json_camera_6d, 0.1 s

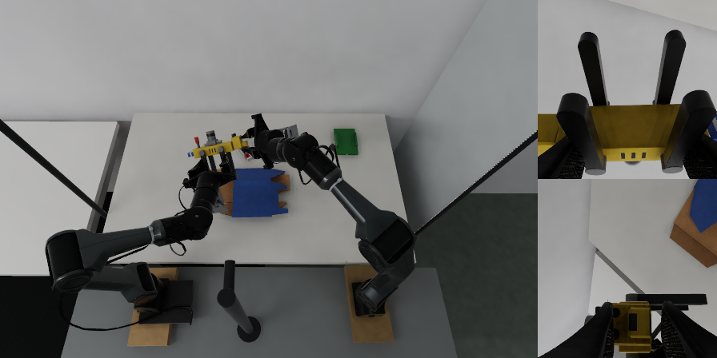R -60 -99 892, -63 -5 78, 22 94 24, 35. L -152 -47 894, 4 -68 73, -96 17 21, 68. Camera 1014, 0 -48 -88
{"right": {"position": [-0.060, -0.099, 0.892], "rotation": [0.743, -0.326, 0.584, 0.225, 0.944, 0.241], "gripper": 0.035}, "left": {"position": [-0.152, -0.047, 0.894], "rotation": [0.263, 0.709, 0.654, -0.964, 0.169, 0.205], "gripper": 0.068}}

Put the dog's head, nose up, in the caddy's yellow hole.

{"right": {"position": [-0.060, -0.099, 0.892], "rotation": [0.743, -0.330, 0.582, 0.225, 0.942, 0.247], "gripper": 0.000}, "left": {"position": [-0.152, -0.047, 0.895], "rotation": [0.264, 0.709, 0.654, -0.964, 0.169, 0.206], "gripper": 0.040}}
